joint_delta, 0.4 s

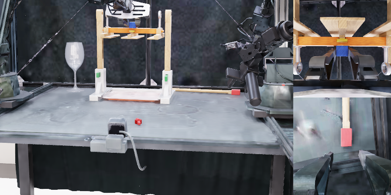R joints -88 8 27 23 53 -94, 357 -386 63, 5 31 -95, 99 -13 1, 38. L joints -1 16 -5 -115 -86 82, 183 31 284, 90 -4 -42, 5 100 0, 24. Camera -1398 -212 321, 97 12 -19, 12 -99 1

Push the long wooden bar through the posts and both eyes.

R498506495505502504499 L500500500500500500476
